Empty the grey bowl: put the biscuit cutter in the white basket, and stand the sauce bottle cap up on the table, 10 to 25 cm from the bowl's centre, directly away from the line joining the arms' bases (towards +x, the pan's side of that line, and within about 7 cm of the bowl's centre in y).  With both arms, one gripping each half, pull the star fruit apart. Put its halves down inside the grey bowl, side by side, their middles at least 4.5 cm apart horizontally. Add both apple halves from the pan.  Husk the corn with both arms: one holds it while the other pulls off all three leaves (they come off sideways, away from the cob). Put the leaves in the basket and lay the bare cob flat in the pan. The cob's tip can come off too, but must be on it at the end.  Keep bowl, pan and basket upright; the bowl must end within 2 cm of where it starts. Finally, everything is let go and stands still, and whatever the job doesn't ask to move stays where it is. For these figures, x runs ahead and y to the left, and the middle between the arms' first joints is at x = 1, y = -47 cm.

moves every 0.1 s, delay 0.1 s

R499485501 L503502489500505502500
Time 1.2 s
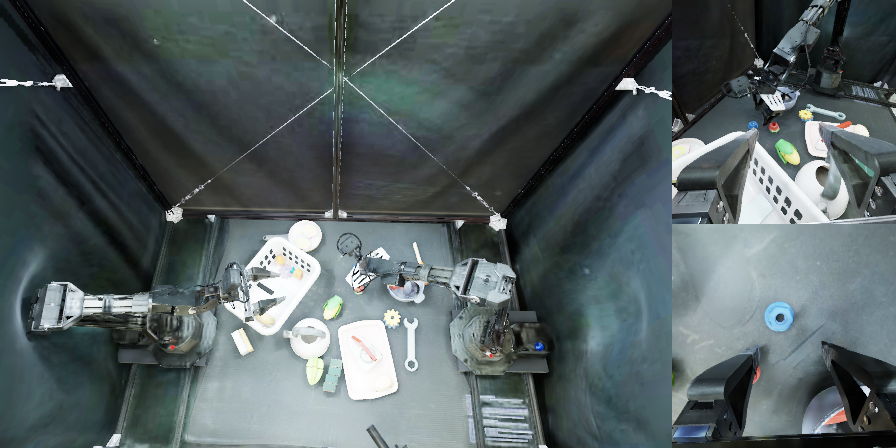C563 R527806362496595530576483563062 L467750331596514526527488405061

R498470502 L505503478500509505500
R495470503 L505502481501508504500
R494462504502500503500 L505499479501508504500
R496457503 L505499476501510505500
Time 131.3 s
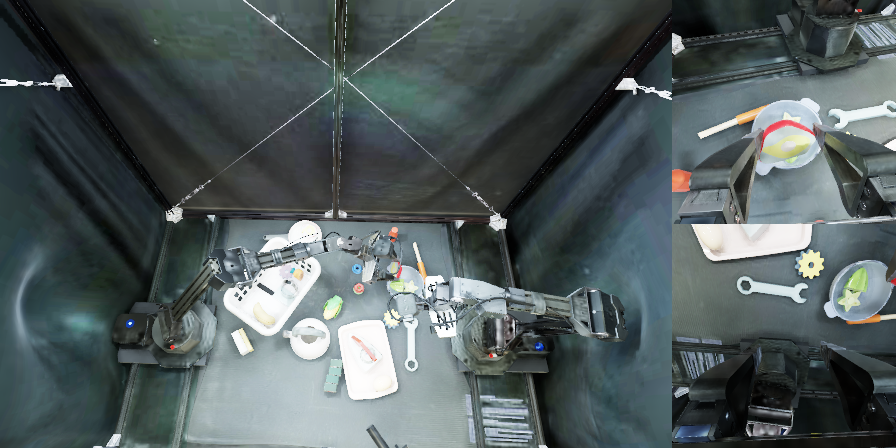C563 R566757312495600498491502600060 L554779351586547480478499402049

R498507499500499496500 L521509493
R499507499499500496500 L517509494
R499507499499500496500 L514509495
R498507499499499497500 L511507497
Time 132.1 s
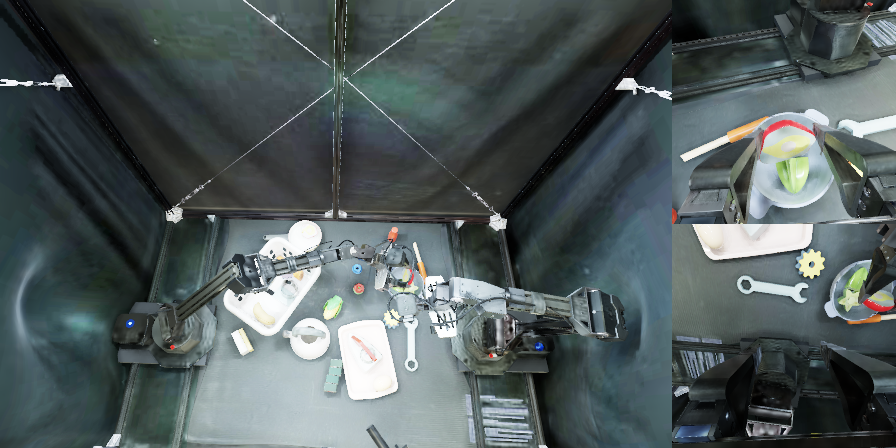C563 R566757311496600498491502600060 L563787349587545480477501403049

R498507499499499497500 L507502496499500499490
R498507499499499497500 L506502496499500499493
R498507499500500497500 L504500497499499499493
R498507499500500497500 L502498498500500500493
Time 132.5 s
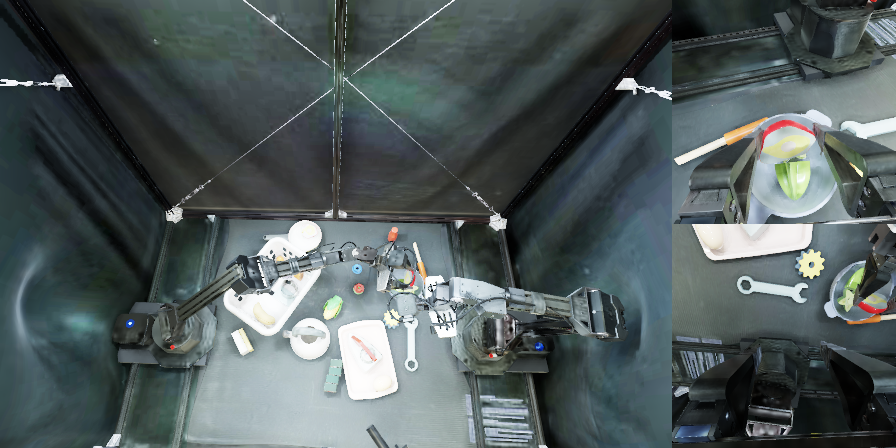C563 R566757311496600498491502600060 L565789348587545480477500403049

R498507499499500497500 L502496498
R498507499499499497500 L502496498
R498507499500499497500 L501496498
R499507499500500496500 L501496498
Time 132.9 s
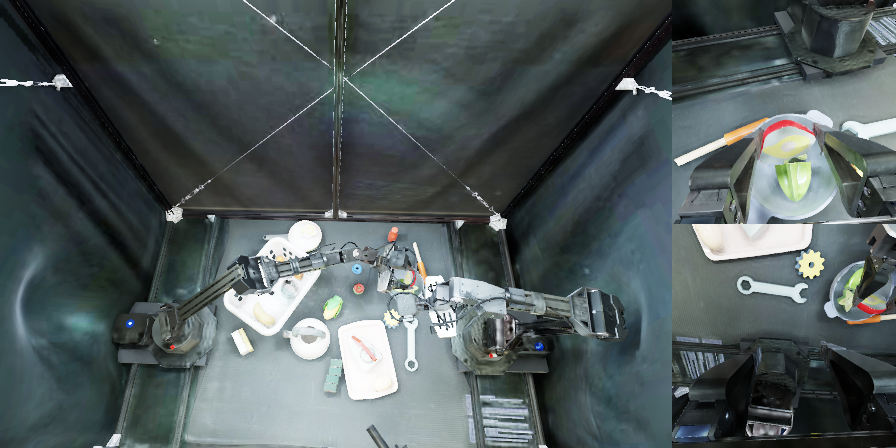C563 R566757311496600498491502600060 L565789348587546480477501403049

R498507500500500497500 L501496498
R499507499499500496500 L501496498
R498507498499499497500 L500496498
R499507499499499496500 L500496498
R498507499499500497500 L501495498
R498507499499500497500 L500496498
R498507499500500497500 L500496498
R498507499500500497500 L501496498
R498507499500499497500 L501495498
R498507499499499497500 L500496498
R498507499499500497500 L500496498
R498507499499500497500 L501495498
R499507499500499496500 L500496498
R498507499500499497500 L500496498
R498507499499500497500 L500496498
R498507499499500497500 L500496498
R499507499500500496500 L500496498
R498507499500500497500 L501497498
R498507499499500497500 L501497498
R498507499499499497500 L500500498
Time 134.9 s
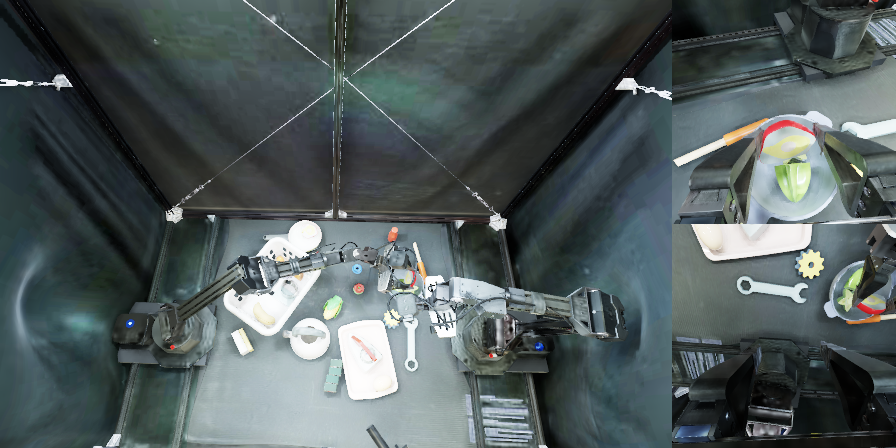C563 R566757312496600498491502600060 L565789348587545480477500403049

R498507499500499497500 L499503498
R498507499500499497500 L499506498
R499507499499500496500 L498508498499501501490
R499507499499500496500 L499507498
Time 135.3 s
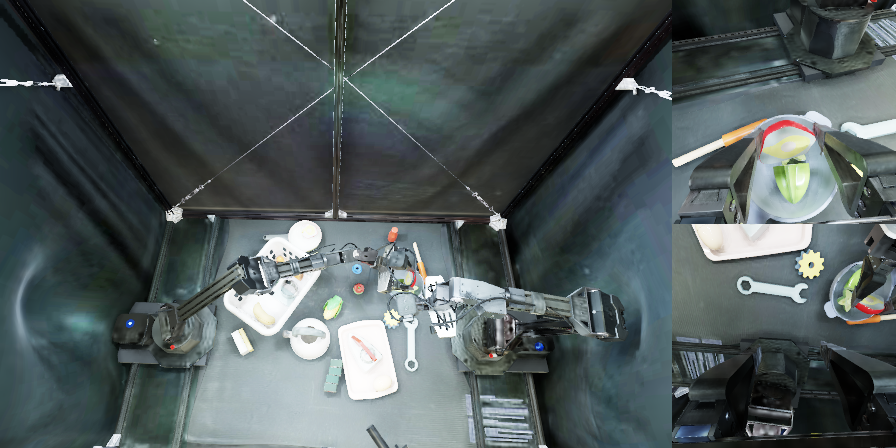C563 R566757312495600498491502600060 L565789348587545479477500403049

R498507499499500497500 L499510498
R498507499500499497500 L500511500500501500504
R498507499500500497500 L500508500
R498507500500500497500 L500509501500500500490
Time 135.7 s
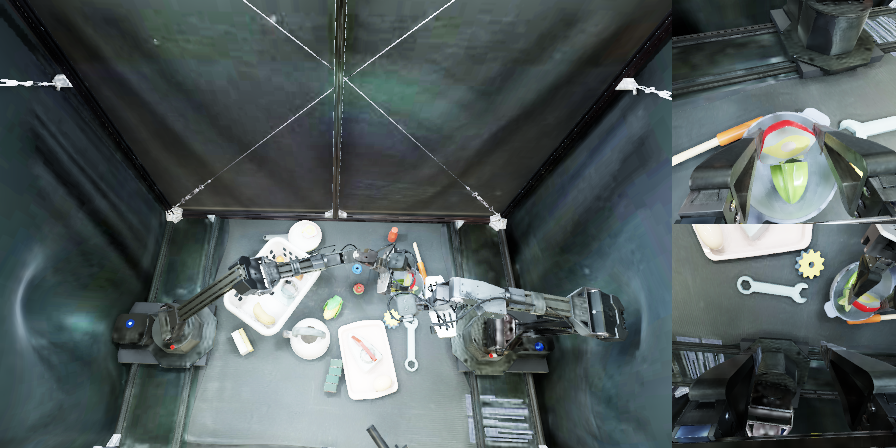C563 R566757312496600498491502600060 L565792347587545478476500403049

R498507499499499497500 L500509500
R498507499499499497500 L500508501500500501504
R499507499499500496500 L500509501
R499507499500500496500 L501509501500500500490
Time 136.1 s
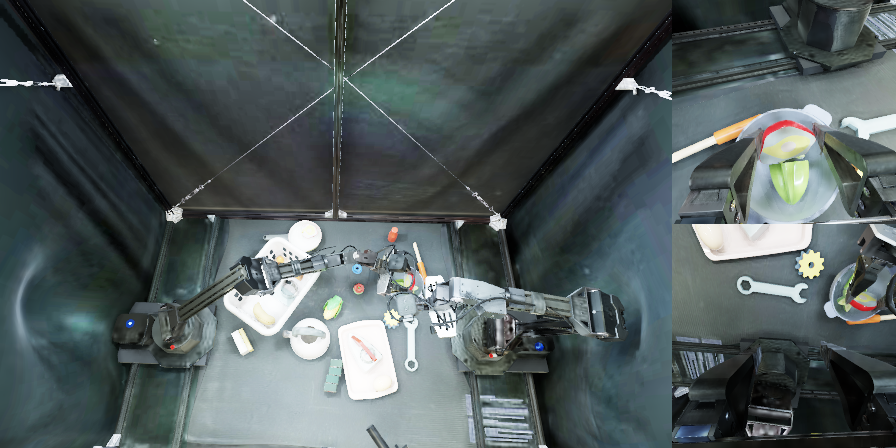C563 R566757312496600498491502600060 L565794347586545478475499403049

R499507499500500496500 L501507501
R498507499499500497500 L501506501500499500504
R498507499499499497500 L501507501
R498507499499499497500 L501506501501500500490
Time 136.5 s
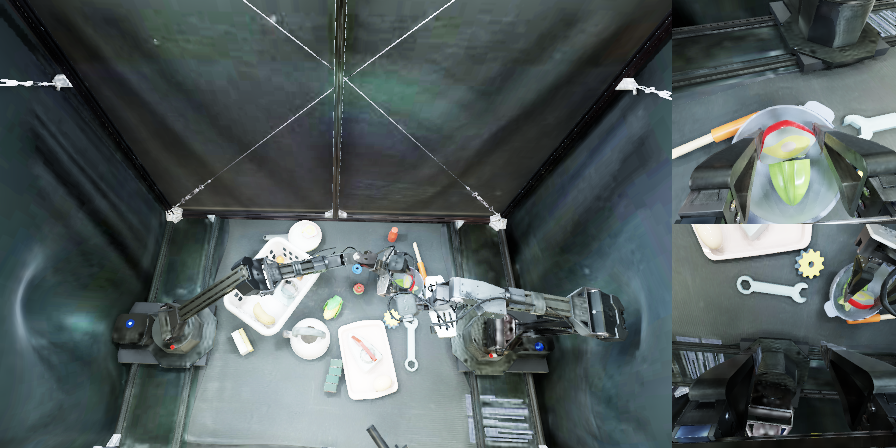C563 R566757312496600498491502600060 L565796347586545478476499403049

R498507499500499497500 L501504501
R498507499500500497500 L501503499501501500504
R498507499500500497500 L500503499
R498507499499500497500 L500503499
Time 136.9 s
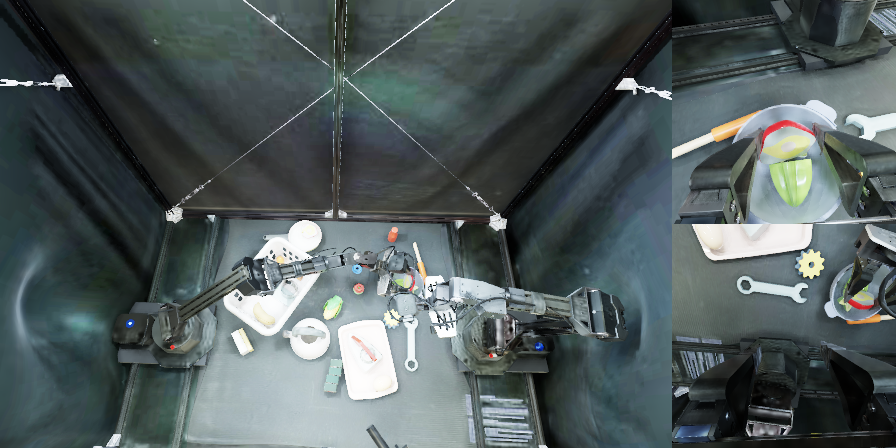C563 R566757312496600498491502600060 L566797347587545478476499403049

R498507499499499497500 L500503499500500500490
R498507499499499497500 L500503499
R498507499500499497500 L500503499500500500504
R498507499500500497500 L499504500
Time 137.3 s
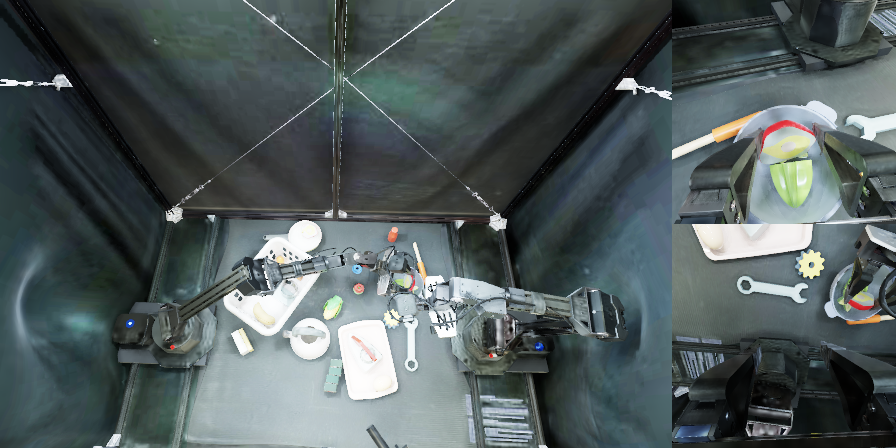C563 R566757311496600498491502600060 L566796347587545479476499403049

R498507499500500497500 L499504499
R499507499499500496500 L499504499500501501490
R499507499499500496500 L499504499
R498507499499500497500 L499504499500500501504
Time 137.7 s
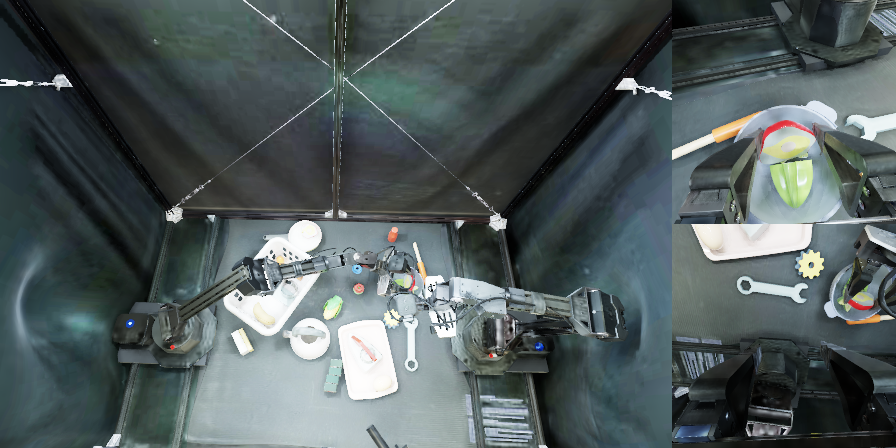C563 R566757312496600498491502600060 L566797347587545478476500403049

R498507499499500497500 L500503500
R498507499500500497500 L499503500
R498507499500499497500 L499504500
R498507499500500497500 L499504500
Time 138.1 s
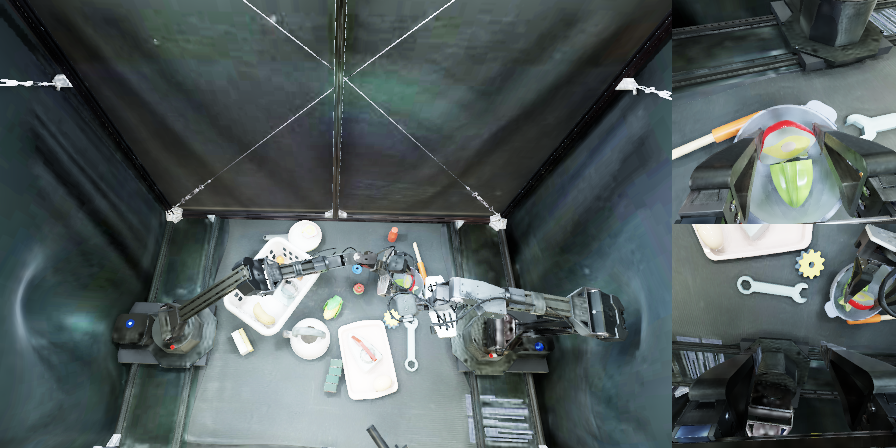C563 R566757311496600498491502600060 L566797347587545479476500403049

R498507499499500497500 L500503499
R498507499499500497500 L499504500
R499507499499500496500 L499504500
R498507499499499497500 L499504499
R498507499500499497500 L499504500
R498507499500500497500 L499503500
R498507499500500497500 L499504500
R499507499499500496500 L499504500
R499507499499500496500 L499504500
R498507499499499497500 L498506499500500499500
R498507499499500497500 L498507500499500498500
R498507499500499497500 L497509500499500497500
R498507499500500497500 L495511500498500498500
R498507499500500497500 L494513500498500498500
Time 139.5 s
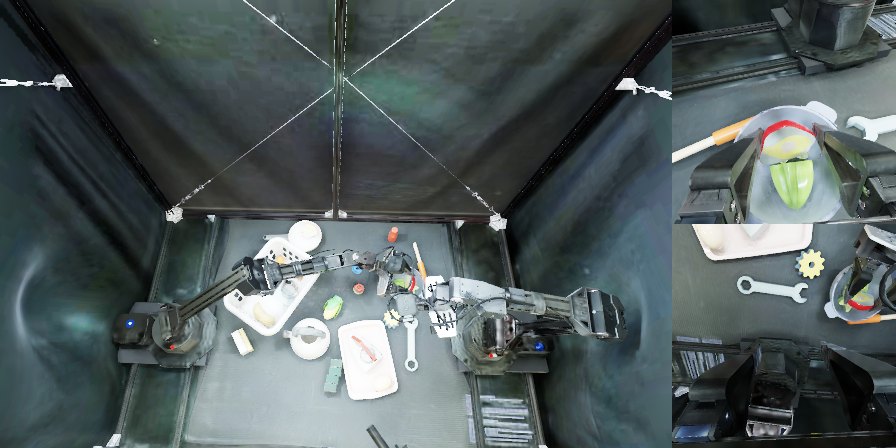C563 R566757311496600498491502600060 L566796347589541478476501403049

R498507499499500497500 L494514500498500498500
R498507499499499497500 L495514499
R498507499499499497500 L500500500500500500500
R498507499500499497500 L500500500500500500500
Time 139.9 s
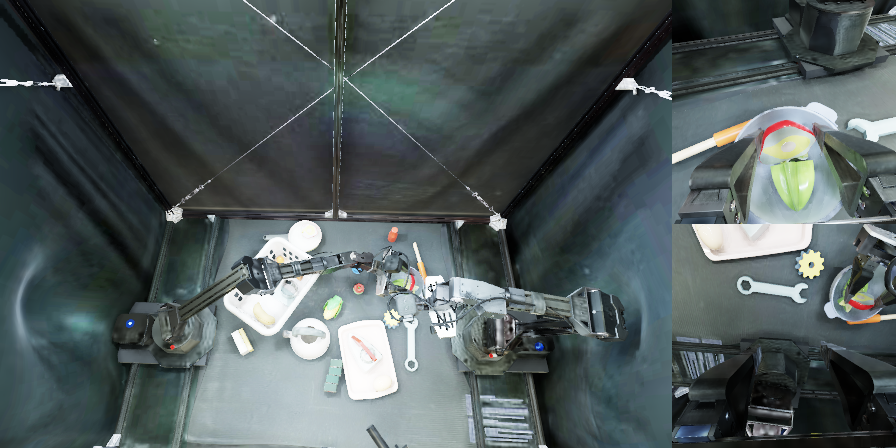C563 R566757311496600498491502600060 L566796348591536478476500403049

R498507499500500497500 L499502499
R498507499500500497500 L499502499
R498507499499500496500 L499503499
R499507499499500496500 L499503499
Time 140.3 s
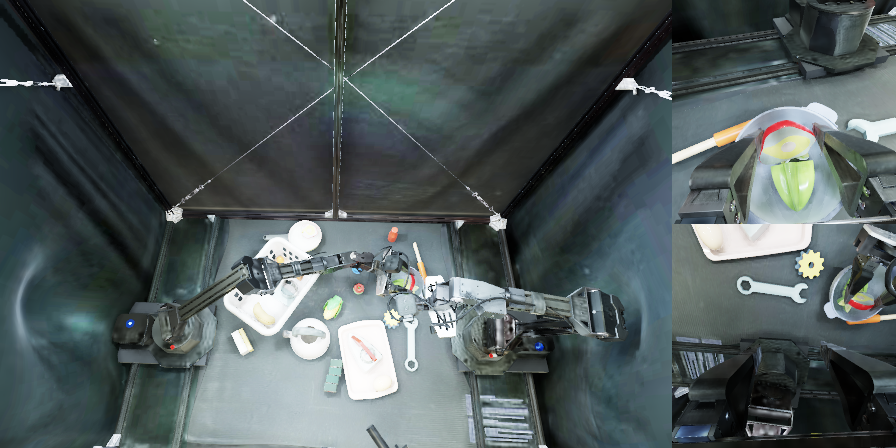C563 R566758312496600498491502600060 L566796348591536478476500403049

R499507499499499496500 L498504499
R498506499500499497500 L497507499
R498506499500500497500 L497507502500500501490
R498506499500500497500 L497508505500500501504
R498506499499500497500 L497508507
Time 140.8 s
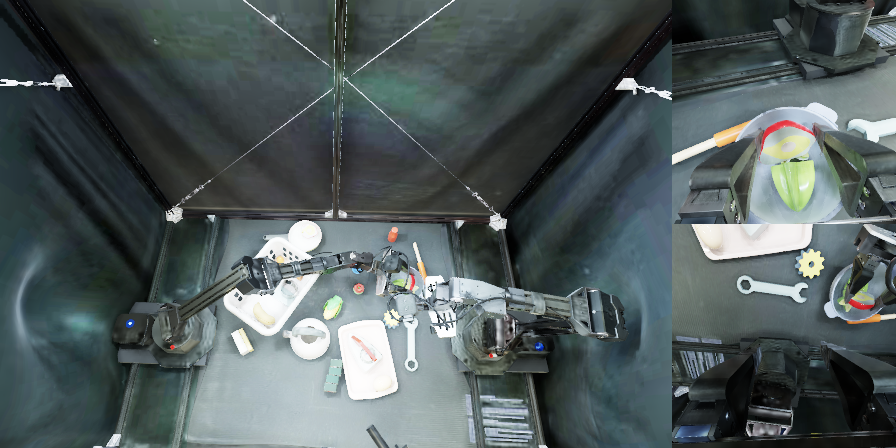C563 R566758312496600498491502600060 L566796348591536478476501403049

R498506499499500497500 L497508509
R498506499500499497500 L497508510
R498506499500499497500 L497508506
R498507499499500497500 L497508504
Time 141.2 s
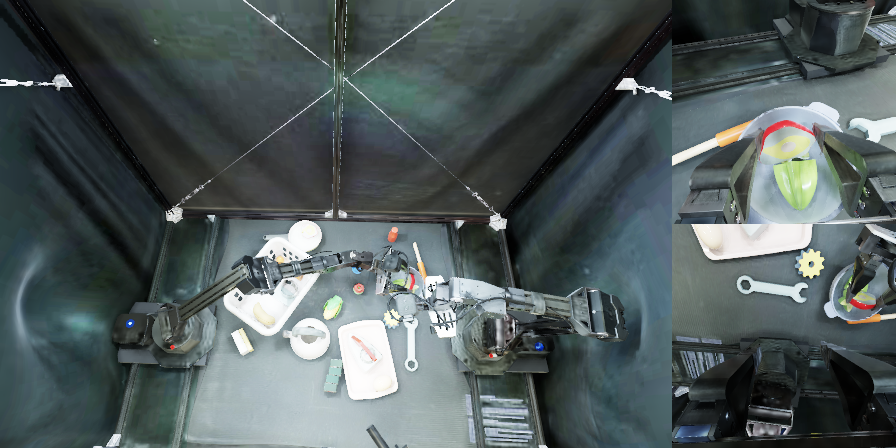C563 R566758312496600498491502600060 L566796348591536478476501403048

R498506499499500497500 L497508500
R498506499500499497500 L497508498
R498506499500499497500 L496508495
R498507499499500497500 L496508493
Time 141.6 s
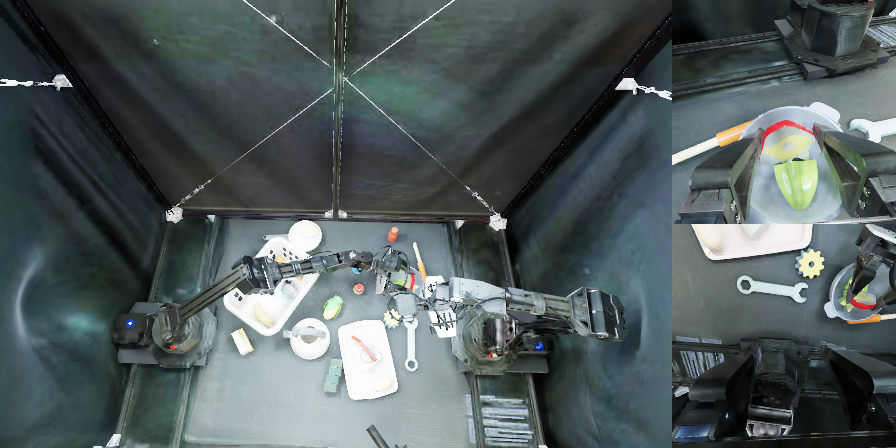C563 R566758312496600498491502600060 L566796348591535478477501403048

R498506499499500497500 L496507491
R498506499500500497500 L497507489
R498506499500499497500 L497507487
R498506499500499497500 L498507486
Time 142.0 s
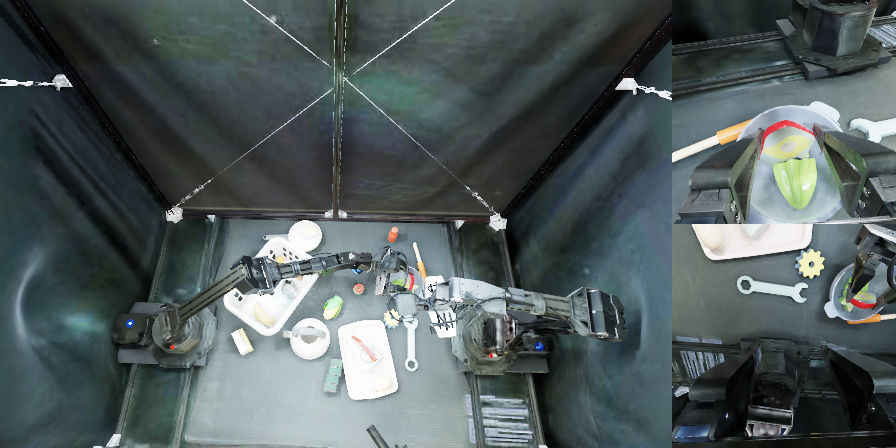C563 R566758312496600498491502600060 L565796348592535480478501402048

R498506499499500497500 L498507489
R498506499499500497500 L498508492500502502500
R498506499500499497500 L498508495500502502500
R498506499500500497500 L498508498500502502500
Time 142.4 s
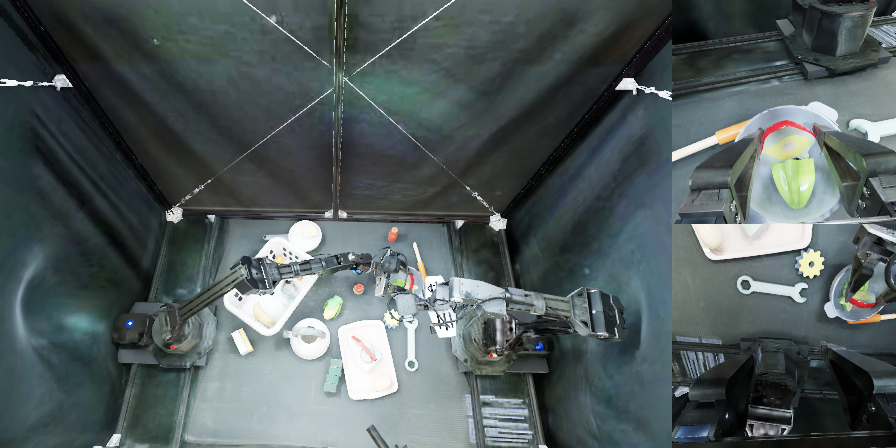C563 R566758312496600498491502600060 L565796348592535480478501402048

R498506499500500497500 L499509500
R498506499499499497500 L499509503
R498506499499499497500 L498509506
R498506499500500497500 L498510508
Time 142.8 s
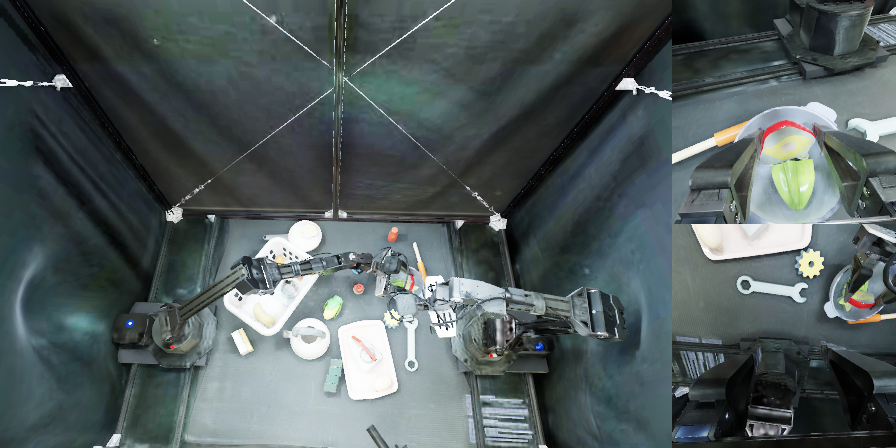C563 R566758312496600498491502600060 L566796347591535479476502403048

R498506499500499497500 L498510508
R498506499500500497500 L498509510
R498506499499500497500 L497509507
R498506499499499497500 L497510504
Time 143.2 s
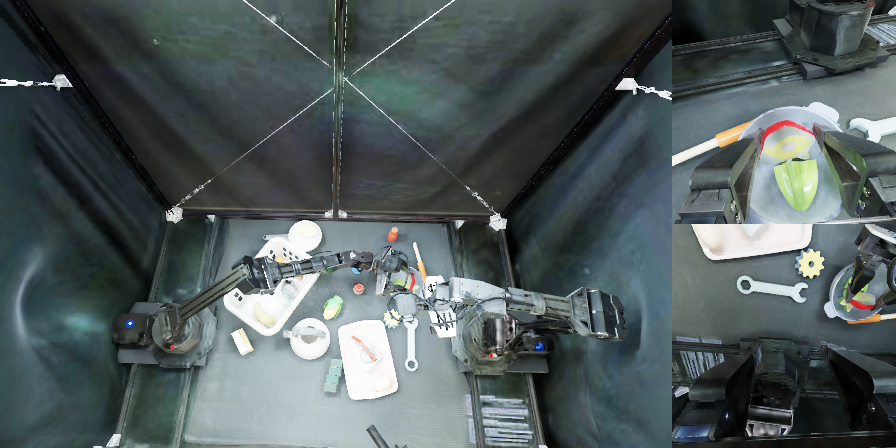C563 R566758312496600498491502600060 L566796348591535478476501403048

R498506499500499497500 L496510501
R498506499500500497500 L496510498
R498506499500500497500 L496509495
R498506499499499497500 L496508493
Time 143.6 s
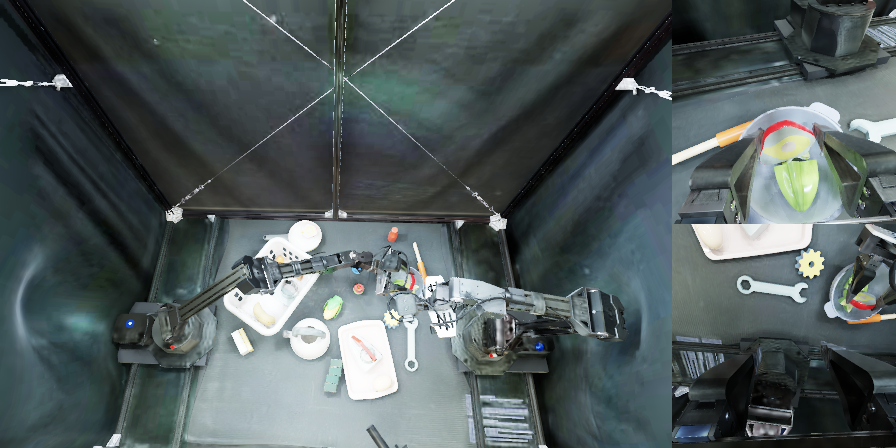C563 R566758312496600498491502600060 L566796348591535478476500403048

R498506499499499497500 L496508490
R498506499500499497500 L496508490
R498506499499500497500 L497509487
R498506499500500497500 L498509486
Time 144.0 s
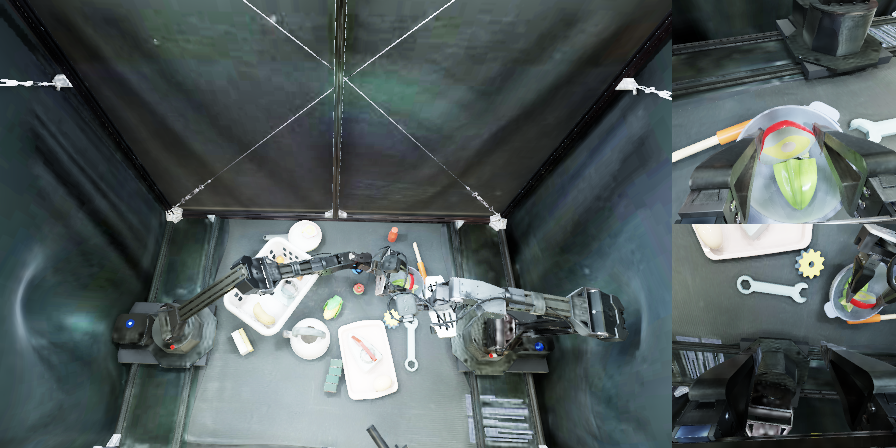C563 R566758312496600498491502600060 L565796348592535480478501402048

R498506499500500497500 L498508488
R498506499500499497500 L498508490500503502500
R498506499499500497500 L498509493500503502500
R498506499499500497500 L498510496499503502500
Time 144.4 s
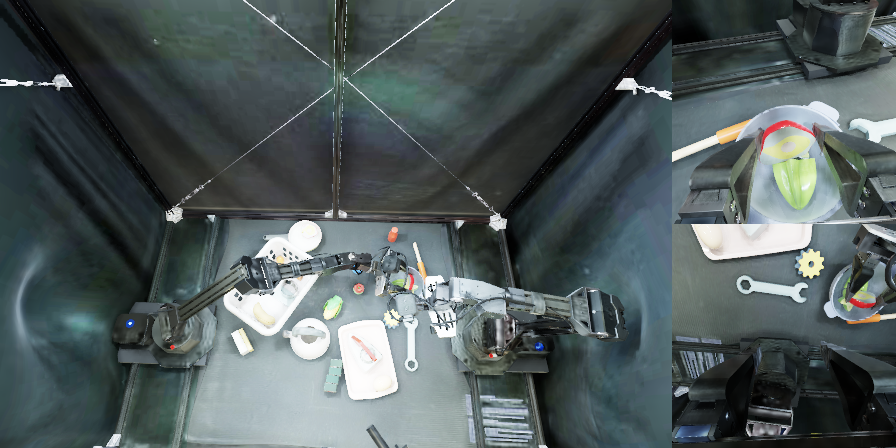C563 R566758312496600498491502600060 L565796348592535480478502402048

R498506499499499497500 L498510499
R498506499500499497500 L498510500
R498506499499500497500 L498510501
R498506499500500497500 L498511500
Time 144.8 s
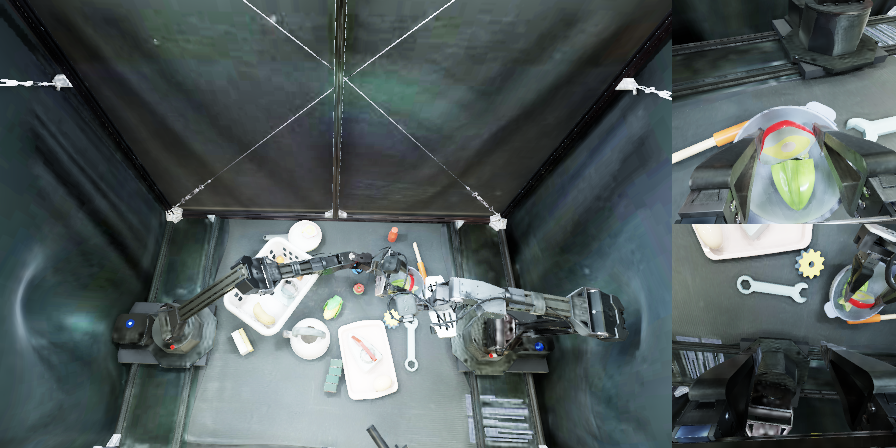C563 R566758312496600498491502600060 L565796347591535478476501403048

R498506499500500497500 L498510500
R498506499500500497500 L498511499
R498506499499500497500 L498510499
R498506499499499497500 L498509499
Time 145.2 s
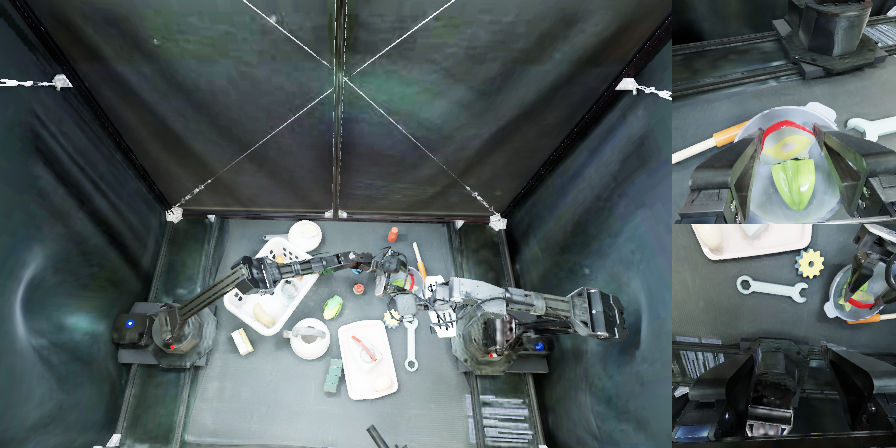C563 R566758312496600498491502600060 L565796347591535478476501403048

R498506499499499497500 L498509499
R498506499500500497500 L498509499
R498506499499500497500 L498509499
R498506499500500497500 L498510500
R498506499500500497500 L498509500
R498506499500499497500 L498510500
R498506499499499497500 L498509499
R498506499499499497500 L498509500
R498506499500500497500 L497509500
R498506499500500497500 L497509500
R498507499499500497500 L497509500
R498506499499499497500 L498509499
R498506499500499497500 L498509500
R498506499500499497500 L498509499
R498506499500500497500 L498509500
R498506499499500497500 L498509500
R498506499499500497500 L497510500
R498506499499500497500 L497510500
R498506499500499497500 L498509497
R498506499500499497500 L498509495
R498506499500500497500 L498509494
R498506499499500497500 L498508493
R498506499499499497500 L498508491
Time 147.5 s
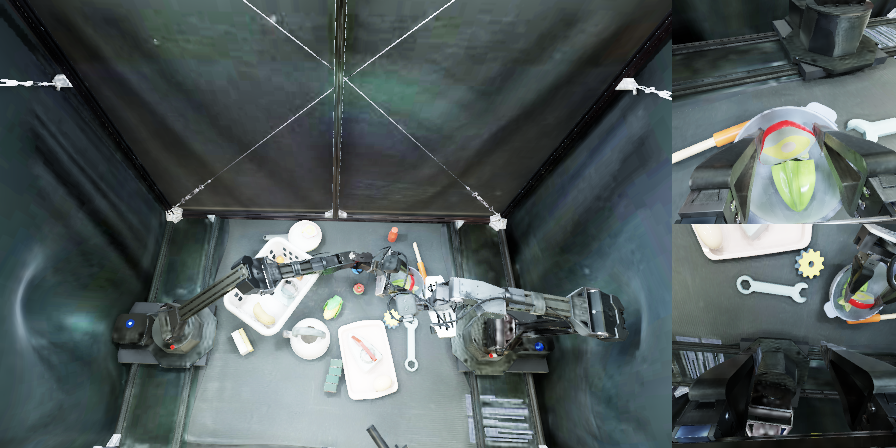C563 R566758312496600498491502600060 L566796348591535478476500403049

R498506499499500497500 L498507489
R498507499499500497500 L498507486
R498506499500499497500 L498507485
R498506499500499497500 L498507485
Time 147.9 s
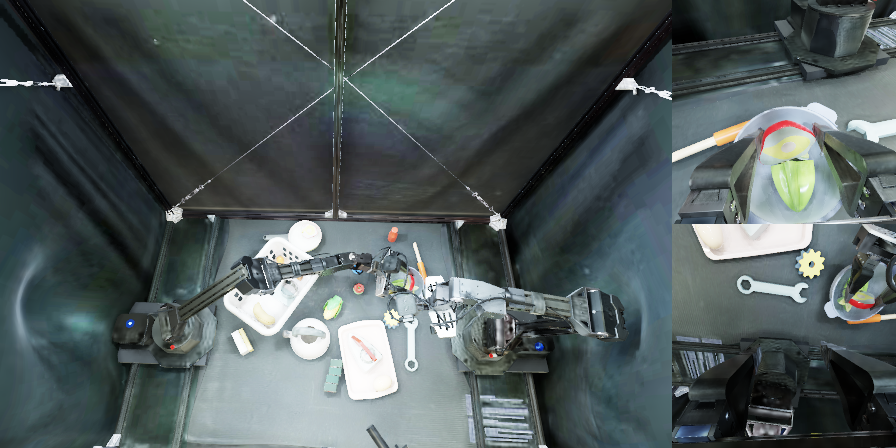C563 R566758311496600498491502600060 L566796347591535479478500403049

R498506499500500497500 L499507486
R498506499499500497500 L499507487
R498506499499500497500 L499508486
R498506499500500497500 L499507486
R498506499500499497500 L499508486
R498506499500499497500 L499507486
R498506499499499497500 L499506487
R498506499499500497500 L499507486
R498506499500500497500 L499508486
R498506499500499497500 L499507486
R498506499500499497500 L499507486
R498506499499499497500 L499507486
R498506499499500497500 L499508486
R498506499499500497500 L499507486
R498506499500499497500 L499508486
R498506499500499497500 L499507486
R498506499500500497500 L499508486
R498506499499500497500 L499507486
R498506499499500497500 L499507486
R498506499500500497500 L499507486
R498506499500500497500 L499507486
R498506499499499497500 L499507486
R498507499499499497500 L499508486
R498506499500500497500 L499506487
R498506499499500497500 L498505488
R498506499499500497500 L497501490
R498506499500500497500 L498501496
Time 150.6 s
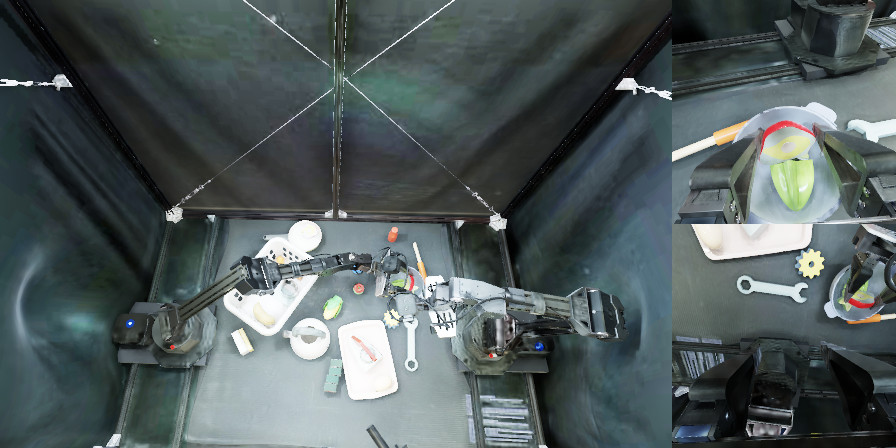C563 R566758311496600498491502600060 L565796347591535479478501403048

R498506499500499497500 L499501503
R498506499500499497500 L500502508
R498507499499499497500 L500503514
R498506499499500497500 L499503517
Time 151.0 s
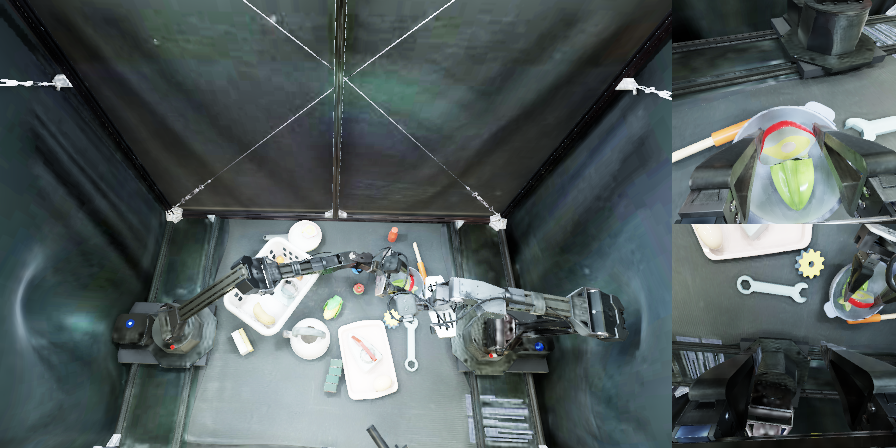C563 R566758312496600498491502600060 L565796347590536477475500403048

R498506499500500497500 L499503520
R498506499500500497500 L498503518
R498506499500499497500 L498503517
R498507499499499497500 L497503513
